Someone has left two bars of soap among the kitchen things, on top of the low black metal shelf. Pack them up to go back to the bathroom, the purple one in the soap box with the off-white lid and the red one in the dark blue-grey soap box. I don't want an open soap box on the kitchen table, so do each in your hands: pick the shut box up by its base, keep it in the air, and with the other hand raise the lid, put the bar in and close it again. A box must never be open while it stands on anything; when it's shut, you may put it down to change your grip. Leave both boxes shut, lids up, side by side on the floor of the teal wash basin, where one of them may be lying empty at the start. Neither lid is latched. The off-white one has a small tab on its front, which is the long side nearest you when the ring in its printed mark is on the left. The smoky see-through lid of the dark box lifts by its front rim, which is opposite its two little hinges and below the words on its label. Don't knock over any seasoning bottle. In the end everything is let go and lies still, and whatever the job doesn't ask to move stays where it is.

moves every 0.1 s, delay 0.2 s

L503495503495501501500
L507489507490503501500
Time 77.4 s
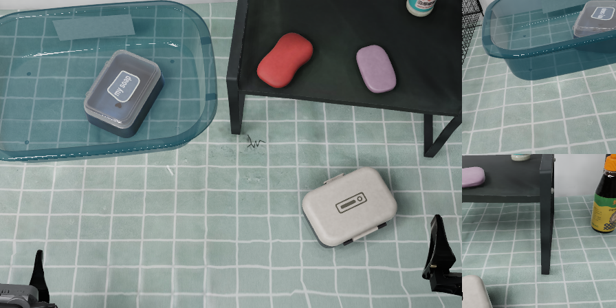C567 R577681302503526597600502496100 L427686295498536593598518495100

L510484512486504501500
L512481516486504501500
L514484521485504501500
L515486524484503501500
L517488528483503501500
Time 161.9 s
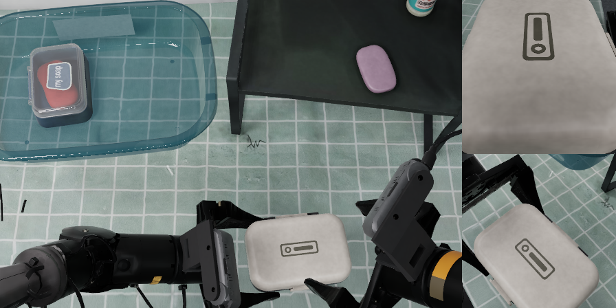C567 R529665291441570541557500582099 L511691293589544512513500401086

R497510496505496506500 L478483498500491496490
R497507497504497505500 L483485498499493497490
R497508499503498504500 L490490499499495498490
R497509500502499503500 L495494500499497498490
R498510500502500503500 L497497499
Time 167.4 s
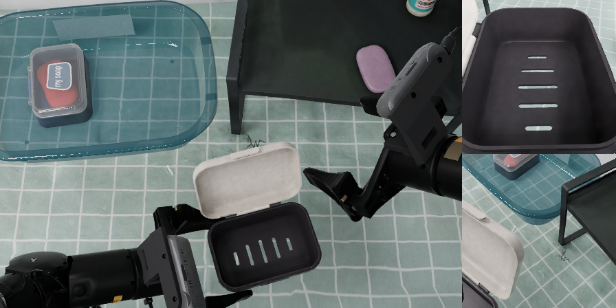C567 R530651319441564549564501577099 L503684293589540522525499403086

R523509530496517496500
R522509530497517496500
R524510533497518496500
R521509530497516496500
R521511531498516497500
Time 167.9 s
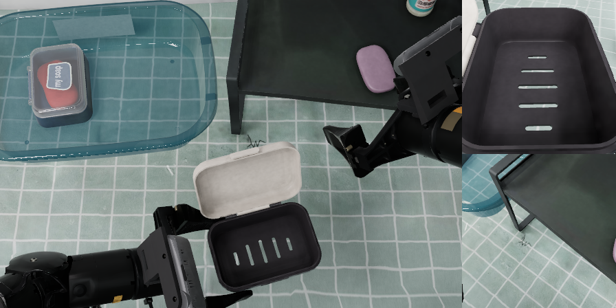C567 R540657332460573556584504555099 L503684293589540522525499403086

R521511530498515497500
R521510530499515497500
R517506522499511497500
R515504519500509497500
R514504517500508498500
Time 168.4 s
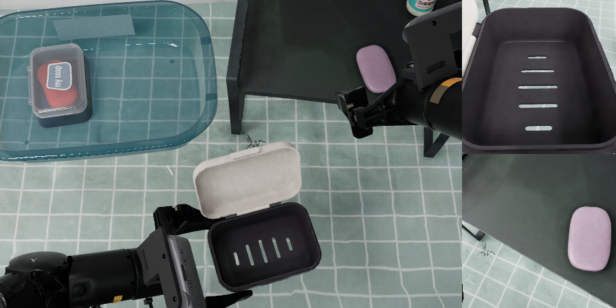C567 R546663341473576559592504538099 L503684293589540522525499403086

R513504517501508498500
R512504515501507498500
R511502514501506498500
R510501513501505498500
R510501512501505498500
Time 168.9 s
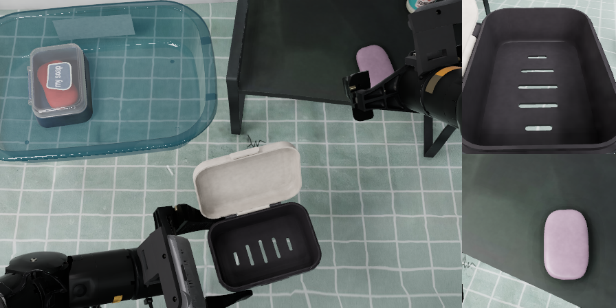C567 R550666346480577560596503528099 L503684293589540522525499403086

R510501512500505498500
R510500511500504498500
R508499509501503498500
R507499506
R506498505
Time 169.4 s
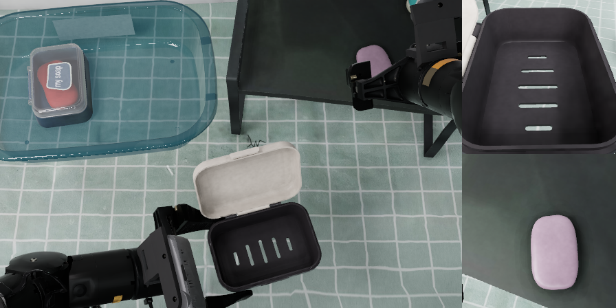C567 R551667349484578560597503523099 L503684293589540522525499403086

R505498505
R505499504
R505499504
R504498504
R503498503
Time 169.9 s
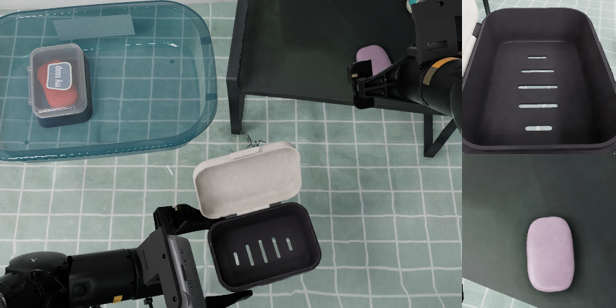C567 R552667350485578561597501523099 L503684293589540522525499403086

R501498502
R501500500
hold
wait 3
R499513507500499500465
R499523513500499500465
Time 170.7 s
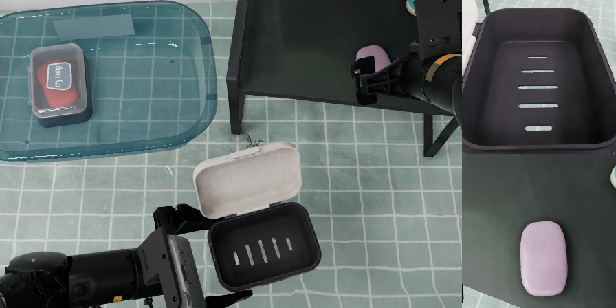C567 R553667351486577562598501522099 L503684293589540522525499403086

R498529514499498500479
R498529511
R497523509
R497519507
R497516505
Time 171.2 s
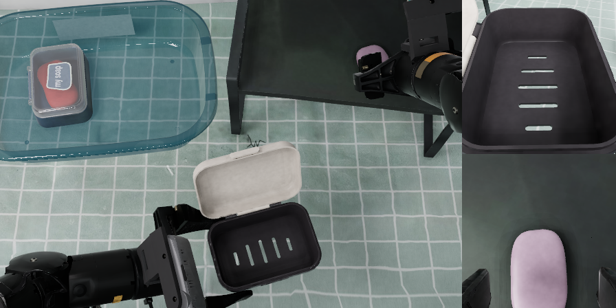C567 R553674356485577562597500523065 L503684293589540522525499403086

R497514503
R498510501
R498509501
R498510501
R498511501
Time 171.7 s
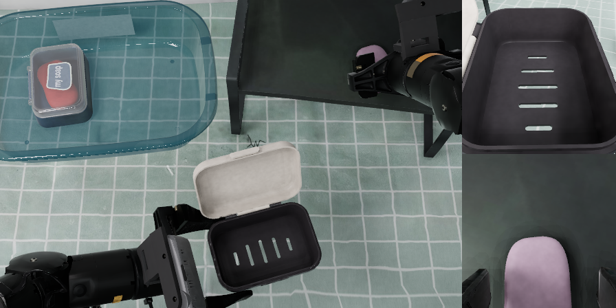C567 R552679358485577562597500523065 L503684293589540522525499403086

R497512502
R498510500
R498507499
R498505497
R498504497
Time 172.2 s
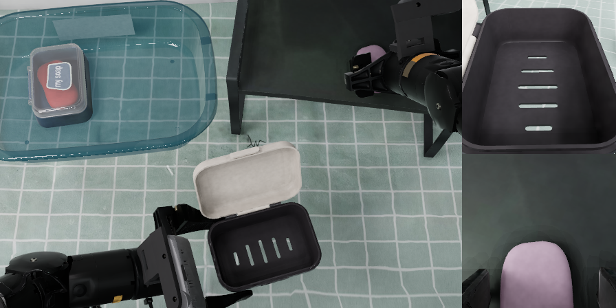C567 R552682360485577562597500523065 L503684293589540522525499403086

R498504497
R498504497
R498503498
R498502498
R499501499
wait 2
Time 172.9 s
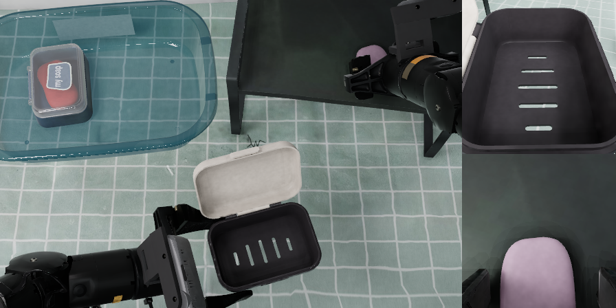C567 R552682360485578561597501523065 L503684293589540522525499403086

hold
R500500500500500500460
R500500500500500500460
R500500500500500500460
R500500500500500500460
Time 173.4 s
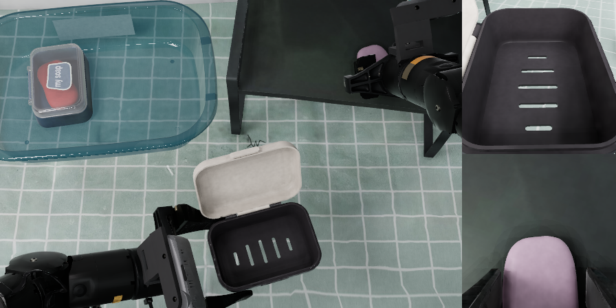C567 R552683359485578561597501524047 L503684293589540522525499403086

R500500500500500500460
R500500500500500500460
R500479493
R500458487499499500490
R493449470499494498490
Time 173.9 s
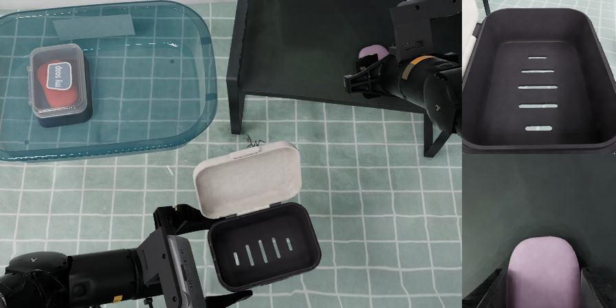C567 R552682359485578561597501524044 L503684293589540522525499403086

R485447458499489497490
R482461453498487497490
R483473454498487497490
R484479457498487498490
R489487468498491498490
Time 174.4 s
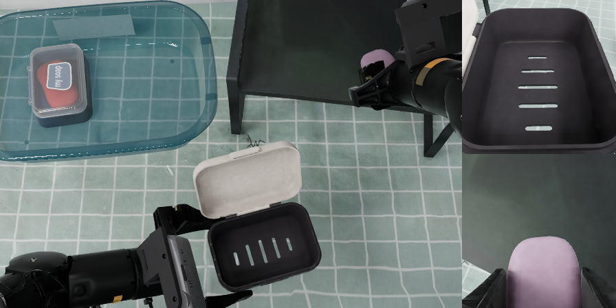C567 R548666346481579558594498534044 L503684293589540522525499403086

R490491467497490498490
R488492463497489498490
R486491457497487498490
R489493467497490499490
R489494467497490499490
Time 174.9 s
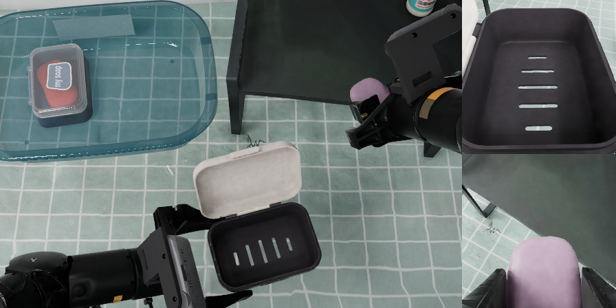C567 R541660331473581552586497550044 L503684293589540522525499403086

R487495463497488499490
R484494457497485499490
R489496468497489500490
R487498468497488500490
R483500465496486500490
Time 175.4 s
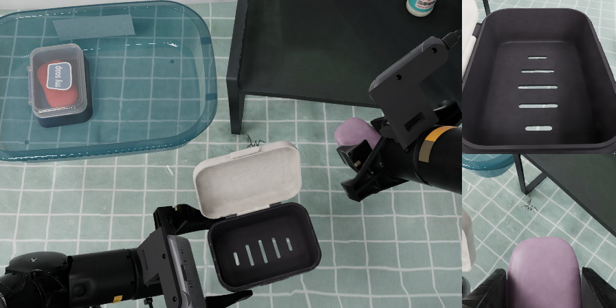C567 R536657319466582546578497563044 L503684293589540522525499403086

R482501464496485499490
R479503463496484500490
R476504464495483500490
R478505468495485501490
R476508470495485500490
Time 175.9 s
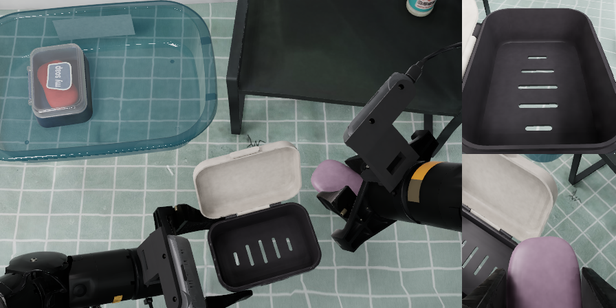C567 R527658305456584533562501579044 L503684293589540522525499403086

R476511472496486500490
R477512475496487500490
R482510483497491500490
R485510493498495500490
R488511500
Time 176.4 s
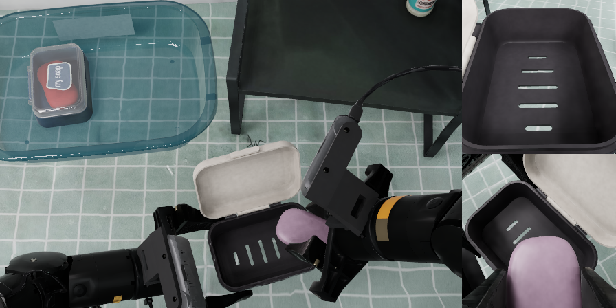C567 R518662294451585519545506589044 L503684293589540522525499403086

R490512503
R491511503
R492509503
R493507503
R494507503
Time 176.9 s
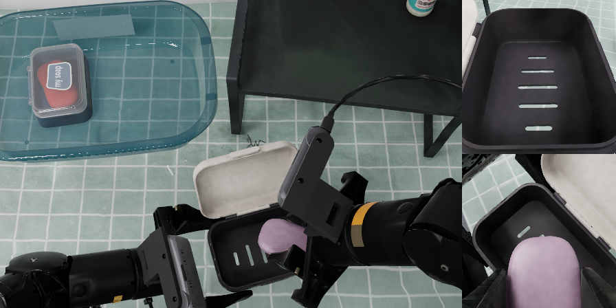C567 R514666294451585518543506590044 L503684293589540522525499403086

R494507502
R495506502
R497504502
R498502501
hold
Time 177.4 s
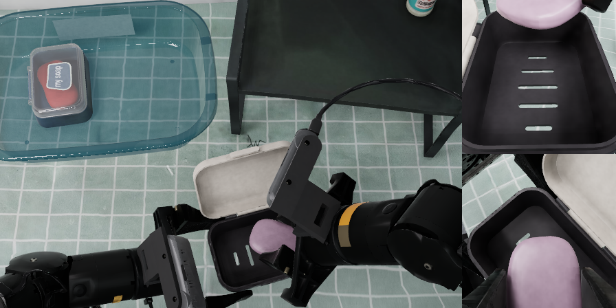C567 R512669294451585518543506590044 L503684293589540522525499403086

hold
hold
hold
R495508503500500500490
R492515504
R490518505
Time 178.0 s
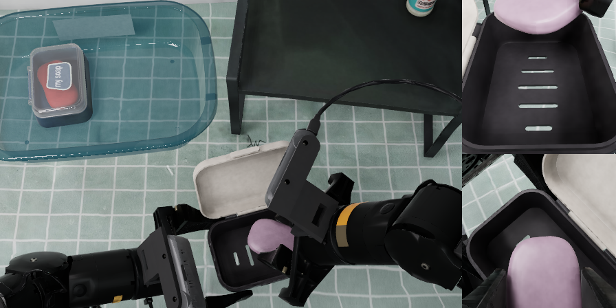C567 R512669295451585518543506590044 L503684293589540522525499403086

R493512503
R495509502
R496509500
R497510500
R497509500
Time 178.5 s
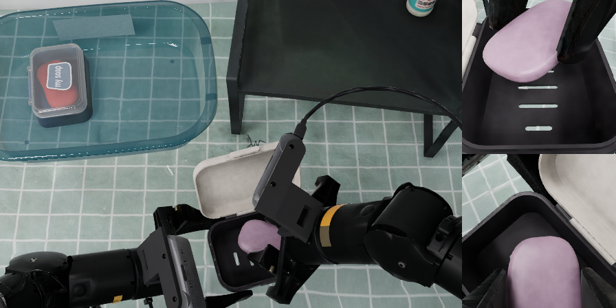C567 R509676296451585518543506590044 L503684293589540522525499403086

R498505500
R499505500
R499506500
R499508500
R499506500
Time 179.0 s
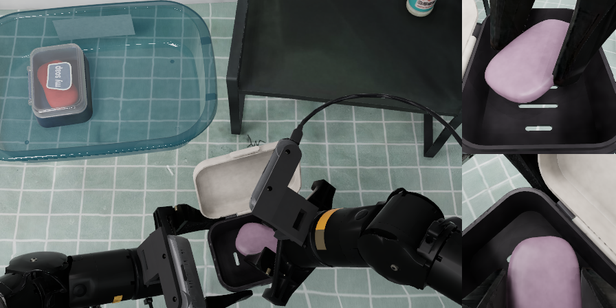C567 R509679296451585518544506590044 L503684293589540522525499403086

R500502500
hold
hold
hold
R500499500501499500514
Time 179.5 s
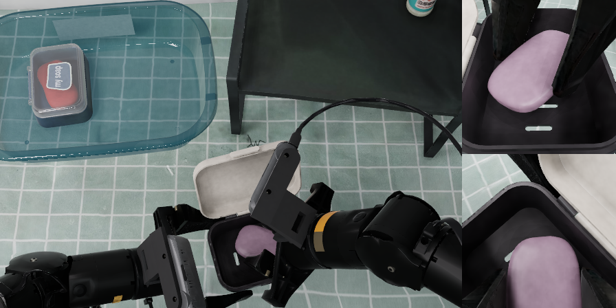C567 R508680296451586518544506590044 L503684293589540522525499403086

R500500500500499500507
hold
hold
hold
hold
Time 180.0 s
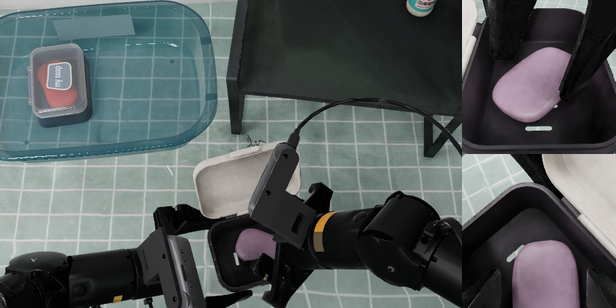C567 R508680296451585517542506590050 L503684293589540522525499403086

hold
R501489500
R502478500
R506458499
R511444498
R511443505503496501500
R510449513505492501500
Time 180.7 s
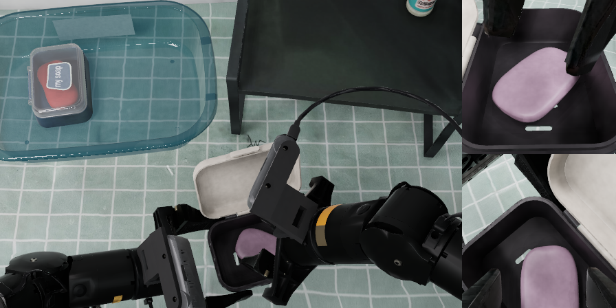C567 R508670295450585516541507591050 L503684293589540522525499403086

R506463519506488501500
R501474520505486502500
R498485521505485502500
R496490521505485503500
R497493513503489502500
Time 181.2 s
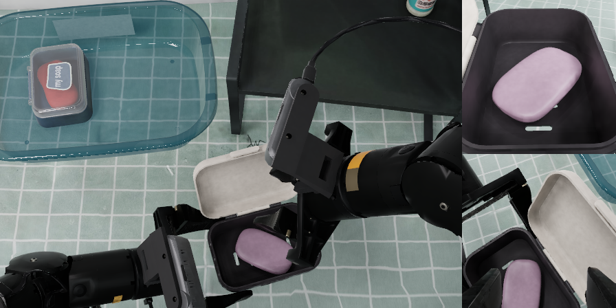C567 R510655303445582517531501595050 L503684293589540522525499403086

R497495512503490502500
R498496512503491502500
R498496513503491503500
R499497508501493502500
R498497506501494502500
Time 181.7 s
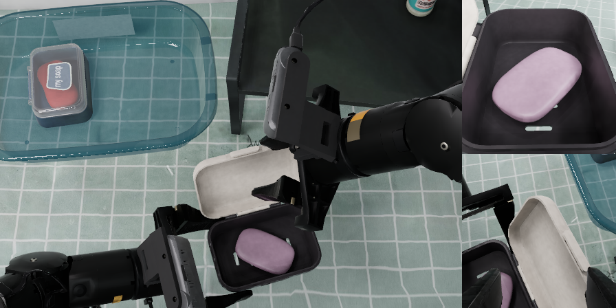C567 R508653311440579513517496599050 L503684293589540522525499403086

R499498506501494502500
R499498506501494502500
R499499506501494502500
R499498506501495502500
R499498506501495502500
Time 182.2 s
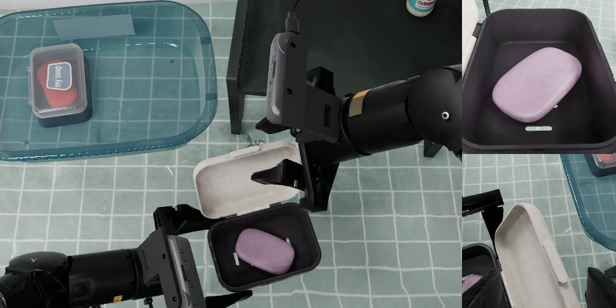C567 R508653315436576511509493599050 L503684293589540522525499403086

R499498503500496501500
R499498500
R500498498
R500498497
R500498497
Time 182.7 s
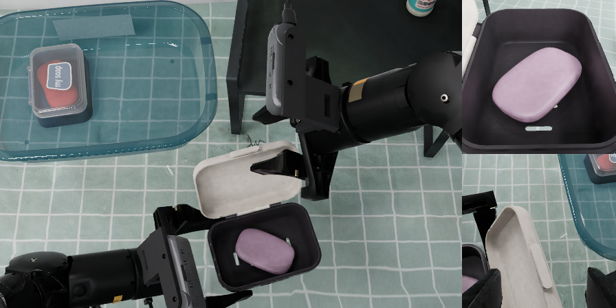C567 R507653317435575510505492600050 L503684293589540522525499403086

R500498498
R500498498
hold
hold
hold
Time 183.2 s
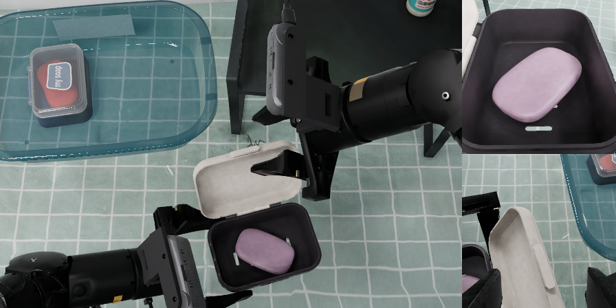C567 R507652316434575508504493600050 L503684293589540522525499403086

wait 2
R497503506500500500506
R494505511500500500506
R493515509
R494524504
R495526501
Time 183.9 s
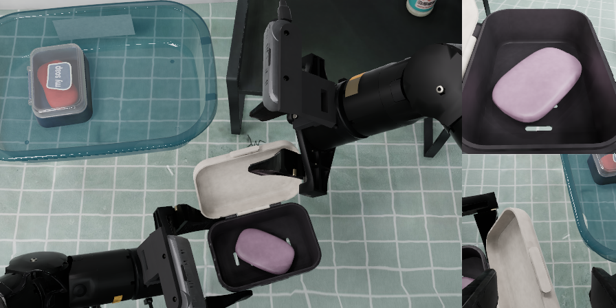C567 R506654318435575507504494600055 L503684293589540522525499403086

R496526500
R499515488
R503505476
R506501467
R507501465
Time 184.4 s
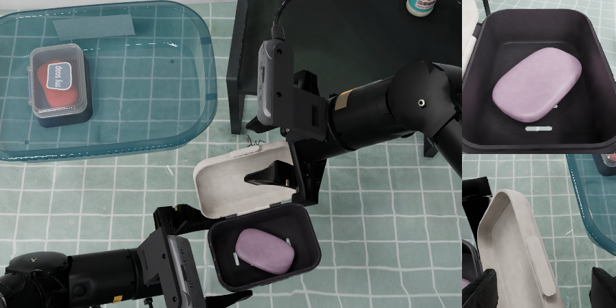C567 R506662315435576507504495600055 L503684293589540522525499403086

R507506466
R508511465
R509518465 L501498502
R509521468 L501498502
R508522474 L501498502
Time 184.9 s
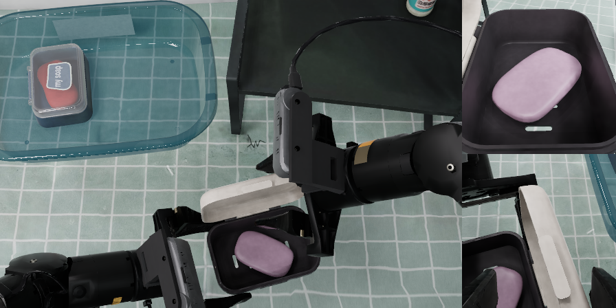C567 R509661303433574508504493600056 L502685292589541522524499403086

R507523478
R518510485 L500502514498494501490
R529494490 L500506527495489503490
R529487493 L499509530495487504490
R519493492 L499503534494485502490
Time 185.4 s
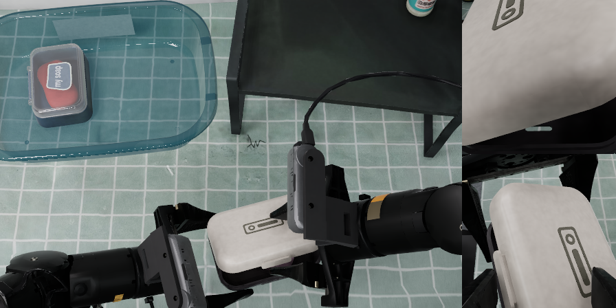C567 R515667294434574509506492600056 L503684295588540525527499404086

R508497495 L499494537495484500490
R502498498 L500489538496485498490
L498484539496484497490
L497482538496484496490
L496480538496484496490
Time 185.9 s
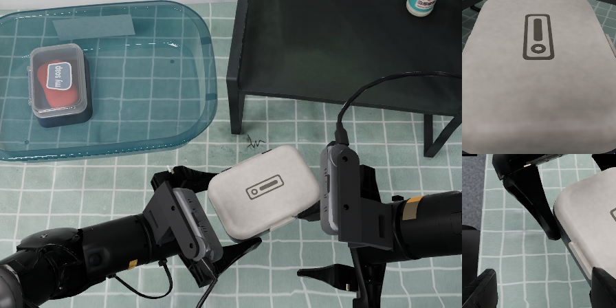C567 R520665292435575508504494600056 L503680310583540540546494411086

L493479538497484496490
L490479537497484496490
L488480536497484496490
L485483537496483497490
L482484538496482497490
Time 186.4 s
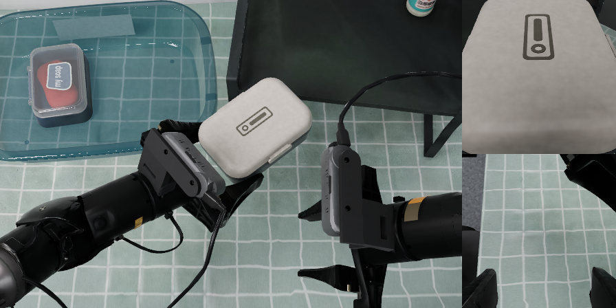C567 R520665292434575508504493600056 L501670325575535556562488423086

L482488534495484498490
L479496535494483499490
L476501537492482500490
L479504530493485501490
L476507530492484502490
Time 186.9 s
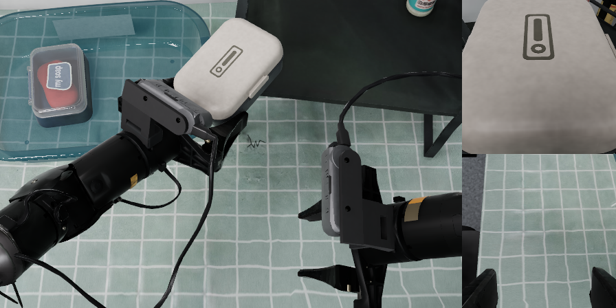C567 R520665292434575508504493600056 L495664338564534569576482438086

L474510532491483503490
L478509526492486503490
L476513526491485504490
L474515528490483506490
L479513521493487506490
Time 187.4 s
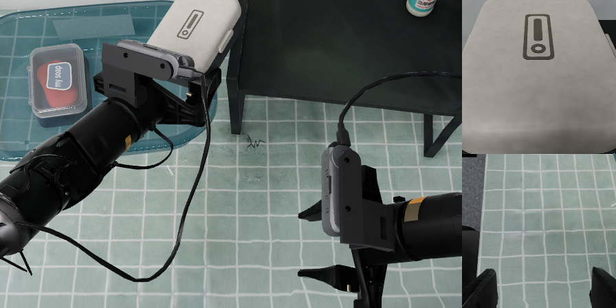C567 R520665292434575508504493600056 L485666351547543577588477459086

L478516520491486507490
L477519521490485507490
L475522521487483509490
L476523518487483510490
L481518511490487508490
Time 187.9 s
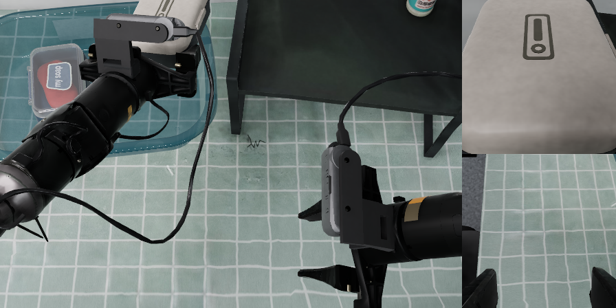C567 R520665292434575508504493600056 L478672359529555579596481478086

L483515507491489509490
L485512505492490509490
L486511504492491509490
L489510502493493507490
L490509500493494506490
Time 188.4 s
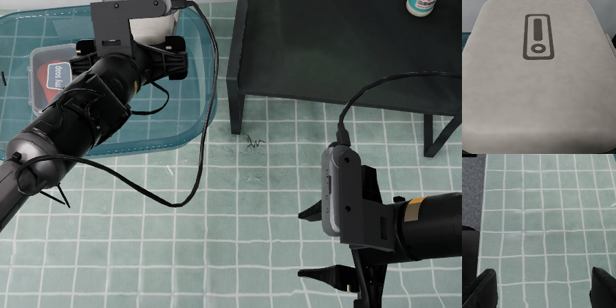C567 R520665292434575508504493600056 L471678364510567574599489497086

L491507499494494507490
L490507499494494507490
L490507499493493508490
L490507499494494507490
L492505498495496506490
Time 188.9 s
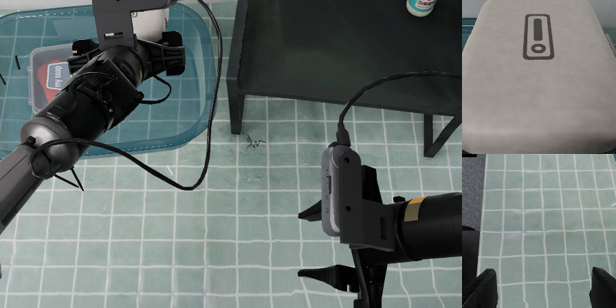C567 R520665292434575508504493600056 L467681365498574568600496507086

L494503498497498504490
L496502498499499503490
L497501498
L497501498
L497501498
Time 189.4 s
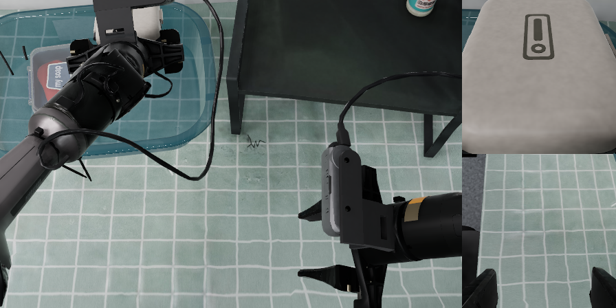C567 R520665292434575508504493600056 L466682365494576565599498511086

L497501498
L497501499
L498501499
hold
hold
hold
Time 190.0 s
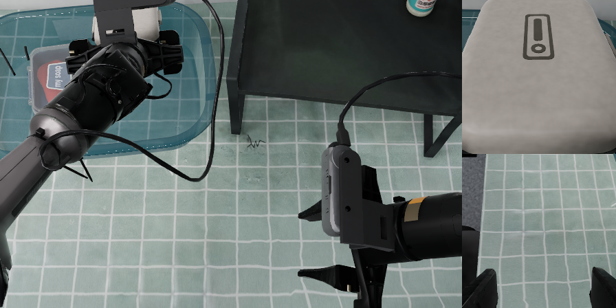C567 R520665292434575508504493600056 L466682365492576565599500511086

L499516502496500500490
L498531504493500500490
L498542506491500499490
L499530506494500498490
L500528505498500498490
L502531504
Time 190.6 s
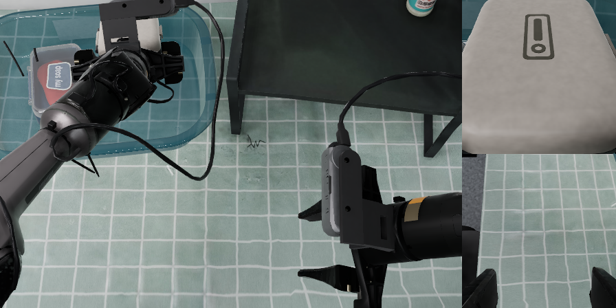C567 R520665292434575508504493600056 L465693365491581557599503511086

L502534504
L501534502499501498490
L501530500498501498490
L502525496492501497490
L501523493487500497490
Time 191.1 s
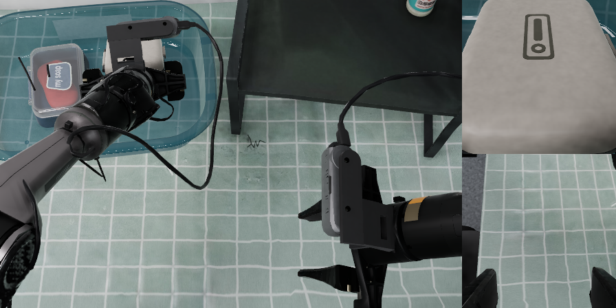C567 R520665292434575508504493600056 L465705365491582556599503511086

L500518493488500498490
L499524490486499499490
L497527488485499500490
L497529488484499500490
L496526488486498500490
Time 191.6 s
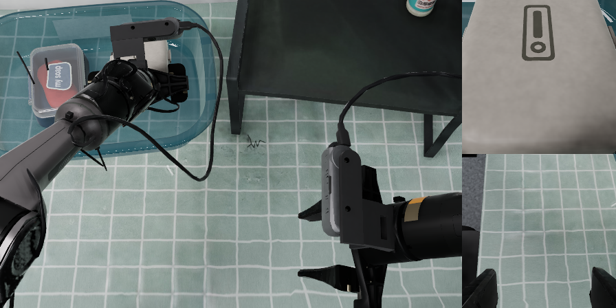C567 R520665292434575508504493600056 L467709364496588547600500509086

L495524490488498500490
L495521491489498500490
L495520493489498500490
L495518493489498500490
L496518493489498499490
